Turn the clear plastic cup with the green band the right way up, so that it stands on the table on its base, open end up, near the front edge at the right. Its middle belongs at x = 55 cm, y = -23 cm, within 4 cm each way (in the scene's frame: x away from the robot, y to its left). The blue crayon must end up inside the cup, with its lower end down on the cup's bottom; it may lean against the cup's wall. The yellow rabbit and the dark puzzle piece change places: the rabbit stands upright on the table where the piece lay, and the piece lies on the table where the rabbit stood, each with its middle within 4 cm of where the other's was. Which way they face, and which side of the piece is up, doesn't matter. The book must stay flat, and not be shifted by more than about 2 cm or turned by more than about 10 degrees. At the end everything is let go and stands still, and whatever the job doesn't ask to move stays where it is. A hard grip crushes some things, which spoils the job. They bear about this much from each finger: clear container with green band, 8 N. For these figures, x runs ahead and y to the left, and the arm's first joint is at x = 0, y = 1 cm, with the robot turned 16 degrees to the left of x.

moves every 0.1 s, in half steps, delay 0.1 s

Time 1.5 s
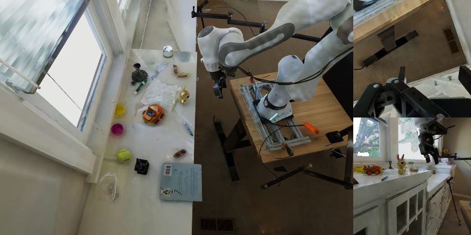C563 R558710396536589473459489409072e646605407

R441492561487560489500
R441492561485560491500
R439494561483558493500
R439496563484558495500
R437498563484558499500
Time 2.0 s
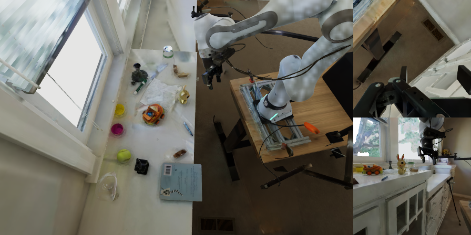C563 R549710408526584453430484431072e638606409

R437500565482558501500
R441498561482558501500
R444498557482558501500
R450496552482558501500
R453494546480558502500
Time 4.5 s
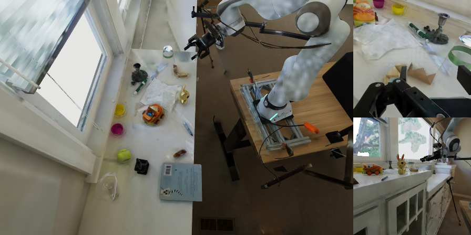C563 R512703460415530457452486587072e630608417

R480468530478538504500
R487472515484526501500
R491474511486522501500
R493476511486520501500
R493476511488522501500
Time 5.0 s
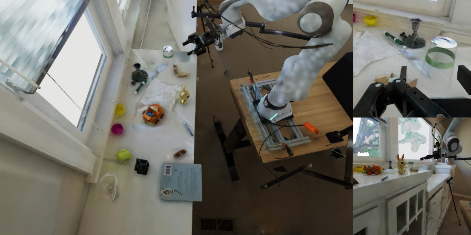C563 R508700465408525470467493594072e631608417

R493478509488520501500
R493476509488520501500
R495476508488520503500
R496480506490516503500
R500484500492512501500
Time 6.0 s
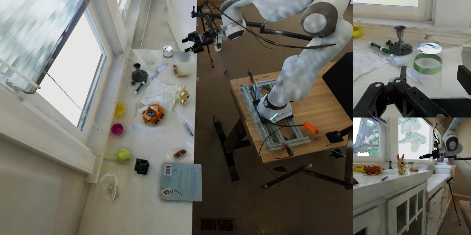C563 R506698468405522480479499598072e633607416

R504490496
R502494498
hold
hold
R498504502
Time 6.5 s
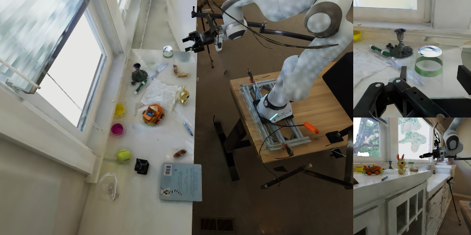C563 R507696467404522481481500598072e634607415

R498504502
R498504502
R498504502
R498504502
R498504502
R498504502
R498504502
R474512502
R448518504
R426524504
R408528503
R400530500
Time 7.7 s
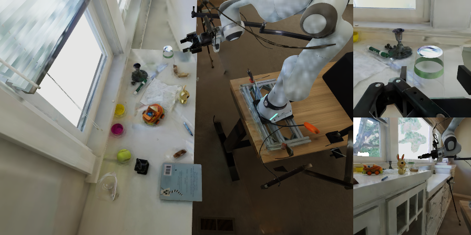C563 R501699467404522482482502598072e629608416

R398528498
R400524498
R401520496
R418528500
R434538503
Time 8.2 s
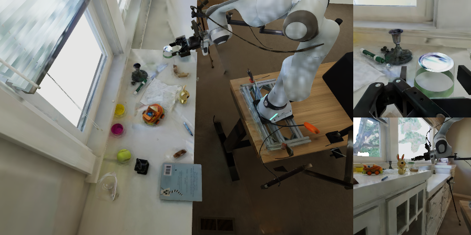C563 R485703464404522481481502598072e615612416

R456550507
R473554510
R483544509506498502500
R487532509504498504500
R489518507504498506500
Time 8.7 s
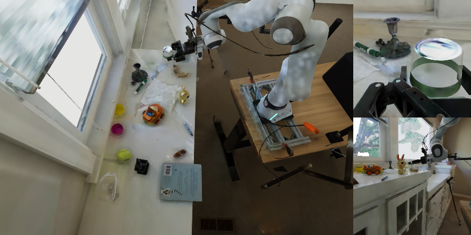C563 R481713464405525482482502598072e607616417

R489510507504498506500
R491506507504498506500
R491504507504496506500
R491502507504496506500
R491504507504496506500
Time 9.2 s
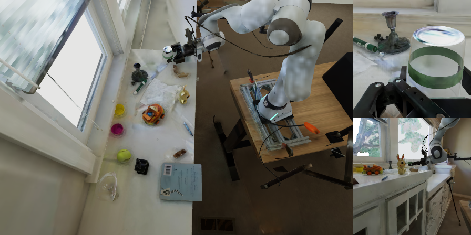C563 R481716464405524482481502598072e605617417

R492506507502498506500
R493508509
R495510508
R495512508
R497514508
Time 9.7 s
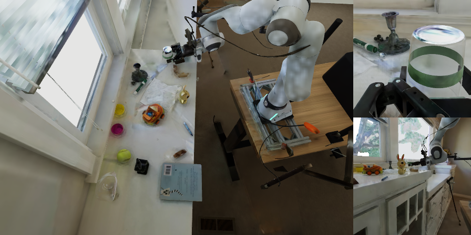C563 R480716464404523482482502598072e604618417

R497516508
R497518508
R497522508
R497520508
R497520508
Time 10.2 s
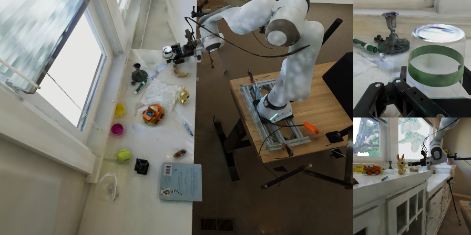C563 R480716464404522482482502598072e604618417

R497504508
R499488508
R499474508
R499458508
R499444508
R500436506
R502448502
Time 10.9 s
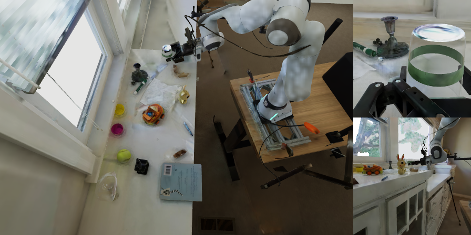C563 R479712465404521482482501598072e605617417

R504462500
R506478498
R506490498
R506494496502496496500
R506494496502496496500
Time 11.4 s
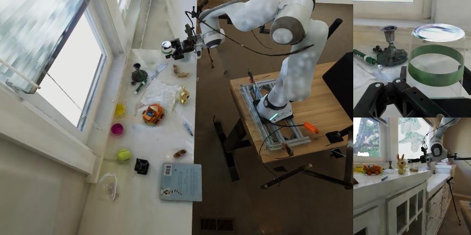C563 R479708465404521482482500598072e608616417

R504492498
R502490500
R500492500
hold
hold
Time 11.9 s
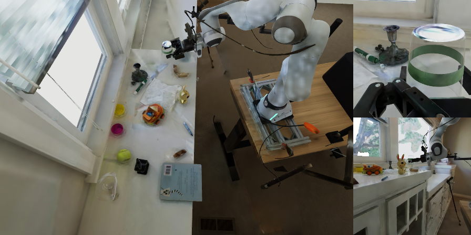C563 R480707465404523481480500598072e609615417

hold
hold
hold
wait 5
R524498504509500507500
R547494506519500515500
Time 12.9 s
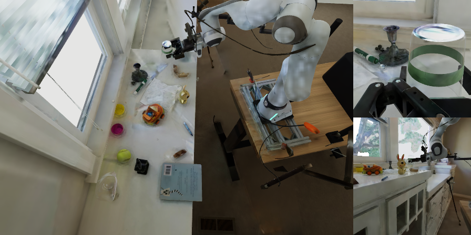C563 R480707465404523481481500598072e610615417

R571488508526502520500
R585478507530502526500
R593468507530504530500
R597462506531504532500
R597460504531504534500
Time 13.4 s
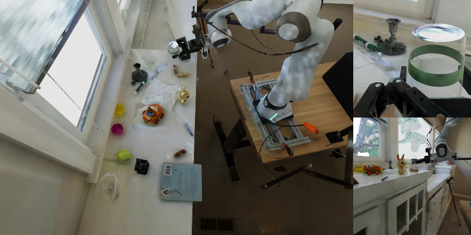C563 R491708467403517484480481596072e614613418

R597460504533504534500
R595462505533506534500
R591462505531506532500
R568466503522506526500
R544470501558504525500
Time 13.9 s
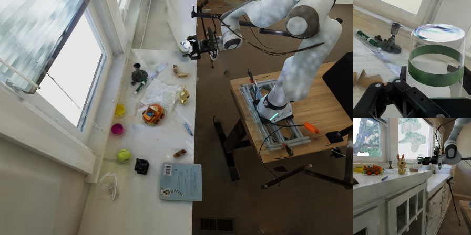C563 R506705469401505486485462591072e622610419

R524476498596502524500
R514478495628500526500
R510480497641500527500
R510482497647500527500
R510484497651500526500
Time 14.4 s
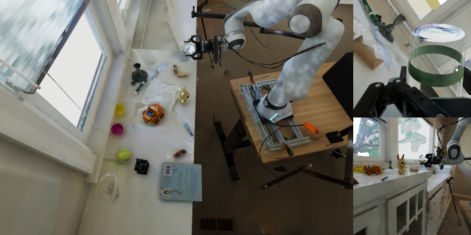C563 R508704469401503486491410543072e624610419

R510484499653500526500
R508484497653500528500
R508484497653500528500
R508484497653500526500
R508484497653500526500
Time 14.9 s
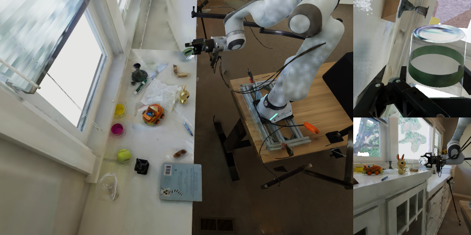C563 R508703469401503486504413451072e624610419

R508484497653500526500
R508484497655500526500
R508484497655500526500
R508498495609504536500
R508512495564506543500
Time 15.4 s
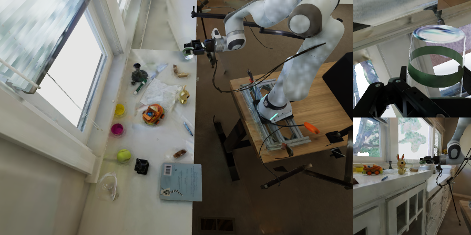C563 R508703469401502486514485402072e622611419

R506520502529506536500
R505538510515508533500
R503536516510506529500
R501528518508506529500
R499518518508506521500
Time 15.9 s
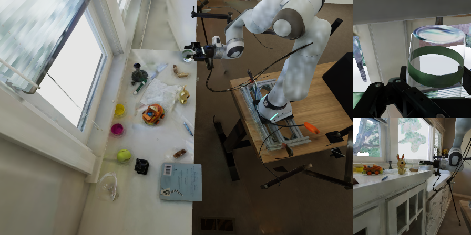C563 R510707466402484486515496401072e611615422

R495512518507506515500e440534503
R493506519509506511500e453526494
R493502517511506509500
R493504515511506507500
R495504514509506507500
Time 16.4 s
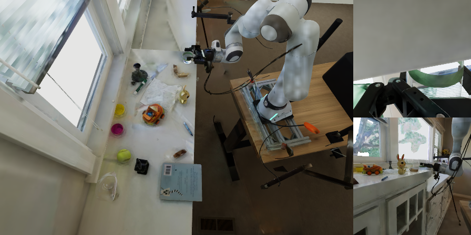C563 R510711467403480486515496401072e604620424

R495506514511506507500
R495506514510506505500e465520485
R495506514510506503500e467518485
R495504512510506503516
R495500512508504503516
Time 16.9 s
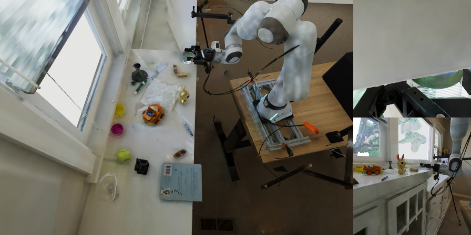C563 R510712467403480487514496401075e601621423

R497494514508504505513
R497490516508504505500
R497492512506504506500
R496496506506504504500
hold
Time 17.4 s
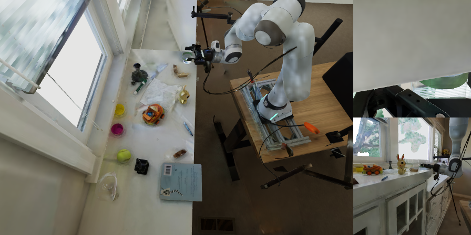C563 R509712469403478488513499401088e599622422

hold
hold
hold
hold
hold
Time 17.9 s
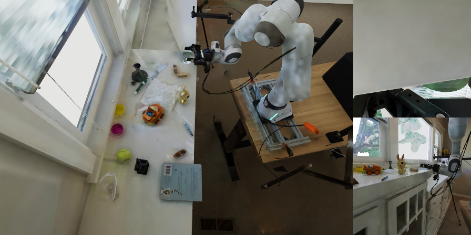C563 R509712469403478488512501401088e600622422

hold
R524498496499500490500
R544498495500500480500
R570498496503500464500
R590488497504500454500
R599476488500498450500
R603464478496498452500
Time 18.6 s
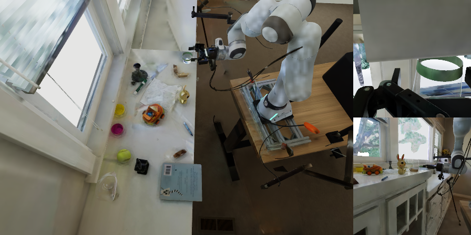C563 R518715472401500487513503401088e611616420

R596462448485488461500
R586462423473478468500
R575468404468470474500
R568476398466468475500
R562480401470468472500e630498494
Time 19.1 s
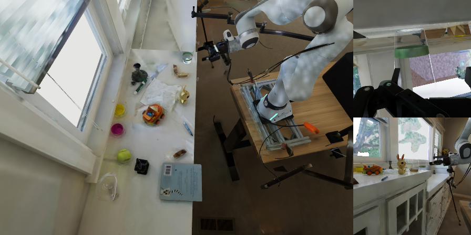C563 R532711461406518472526487404088e641607419

R559482403472468472500
R555480403478468472500
R550480402480468472500
R546484400484468469500
R542484400488468469500
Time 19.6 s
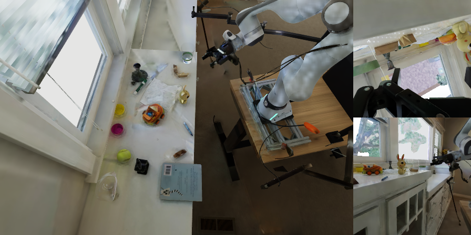C563 R540709443419527448543467416088e654607418

R536488403493468468469
R534490403497470468468
R530492403501470468471
R528492403505470467482
R525494406509472467491
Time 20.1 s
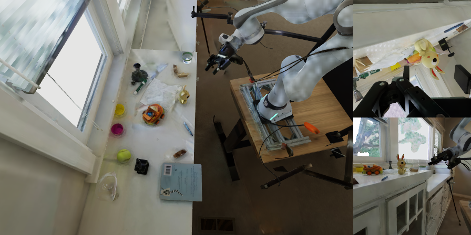C563 R544707424439538431553454428056e661607415

R521494408513474467500
R515496409518476469500
R511496409522478468500
R503498411526478470500
R499498412528480472500
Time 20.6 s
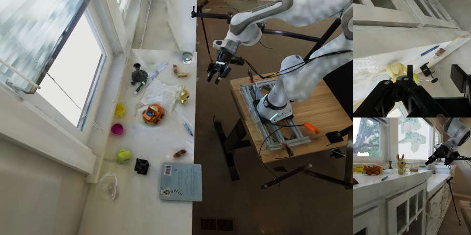C563 R546707405461552424557449435056e663607412

R491498414530482474500
R485498417532484473500
R482498419534484475500
R476498422536486477500
R470500424536488479500
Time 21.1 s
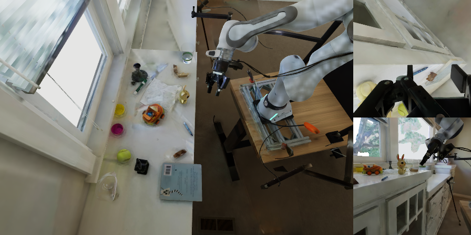C563 R545707387481569430558450436056e661607408

R464502427539490481500
R460506427539492481500
R454506427541492483500
R448508426539494485500
R442506426539496487500
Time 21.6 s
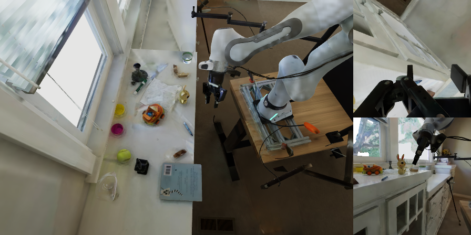C563 R541707370496583444558457431056e655606405

R440506427537496489500
R436506427537498491500
R432506425538500493500
R430504425536500495500
R426504424534502497500
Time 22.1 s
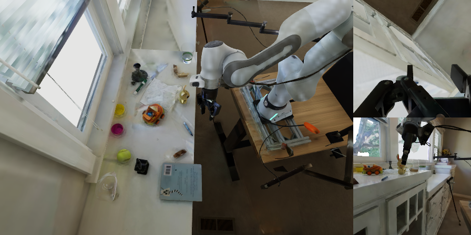C563 R534708355504593463558468425056e643605400

R422504424532502499500
R422504424530502500500
R420502424528504502500
R418502422528504502500
R420500424526506502500
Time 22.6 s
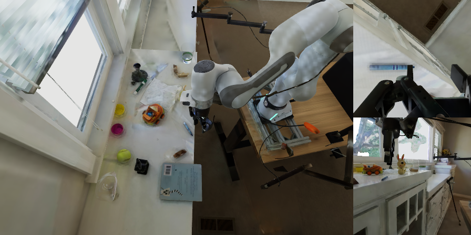C563 R524709341504598480558481421056e628608395

R422500424524506500500
R422498424522506500500
R438496447518506501500
R438496451514506503500
R443494458512506503500
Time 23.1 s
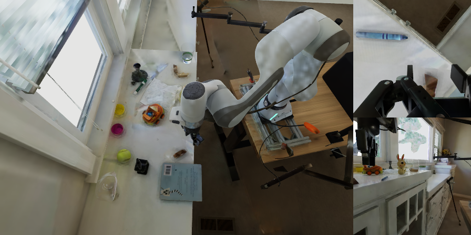C563 R514711328504600491557491419056e615612390

R445492460512506505500
R455490469510506503500
R460490473510506503500
R464490477508506503500
R464490479508506503500
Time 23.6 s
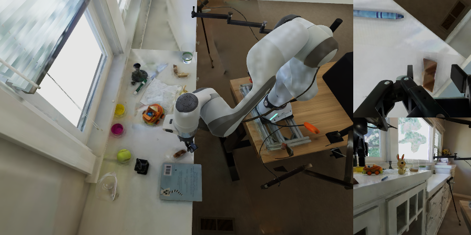C563 R508711322503600495556494417056e607617386

R468490480508504503500
R471490484508504503500
R471490484508504503500
R471490486508504505500
R471490486508504505500
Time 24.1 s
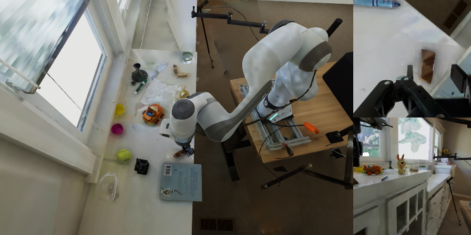C563 R505712319502600497555496417056e604619384

R475490492506504504500
R480490498506504504500
R482490501504504504500
R484488505504504504500
R486488505504504504500
